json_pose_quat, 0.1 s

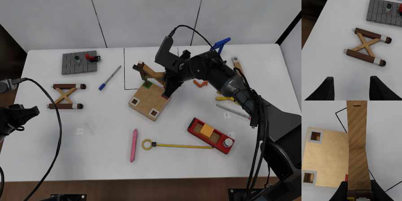R 394 -45 211, 36 38 -85, 87 -47 16, 18. L 242 377 313, 66 20 -72, 29 -96 0, 33. Camera 1 4 861, 43 1 -90, -3 -100 -2
{"right": {"position": [0.394, -0.045, 0.211], "rotation": [0.069, -0.815, -0.511, -0.265], "gripper": 0.018}, "left": {"position": [0.242, 0.377, 0.313], "rotation": [0.052, -0.918, -0.136, -0.370], "gripper": 0.033}}

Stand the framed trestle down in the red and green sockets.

{"right": {"position": [0.410, -0.054, 0.167], "rotation": [0.121, -0.860, -0.445, -0.219], "gripper": 0.000}, "left": {"position": [0.241, 0.378, 0.312], "rotation": [0.055, -0.919, -0.136, -0.366], "gripper": 0.034}}
